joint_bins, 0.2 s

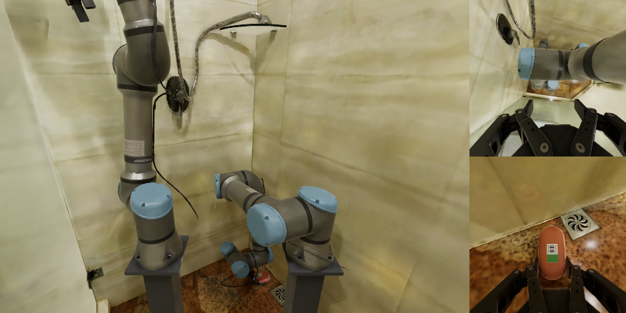R joints 111 12 96 -191 -123 104, 342 -130 26, 9 -56 -82, -99 -16 0, 53. L joints 40 -83 -19 -182 97 176, 41 357 1245, 6 -28 -96, -74 -66 15, 87. Camera -564 5 1112, 94 -1 -35, 0 -100 1

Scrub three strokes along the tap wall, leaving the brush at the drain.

127 129 130 130 126 134 37 128 128 128 128 128 128 255
